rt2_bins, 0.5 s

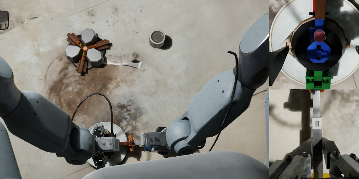R 149 -62 44, 2 19 -98, 100 -10 0, 15. L 160 121 41, -1 -17 -99, -100 8 -1, 101. Camera 117 19 1204, 20 -3 -98, -14 -99 0

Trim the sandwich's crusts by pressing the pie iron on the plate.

0 128 128 128 128 128 128 255 130 127 121 128 128 128 2
